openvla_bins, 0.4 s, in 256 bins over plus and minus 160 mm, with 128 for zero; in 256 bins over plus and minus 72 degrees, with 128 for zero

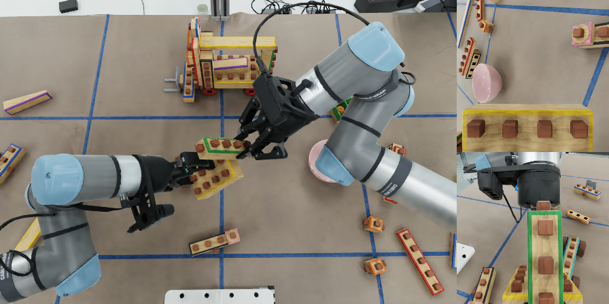R 23 -8 613, -66 48 57, -34 -87 35, 32. L -61 47 671, 66 2 75, -67 48 58, 78. Camera 805, 0 -35 -94

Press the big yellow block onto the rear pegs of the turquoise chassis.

127 128 129 128 128 128 0 128 128 128 128 128 128 110
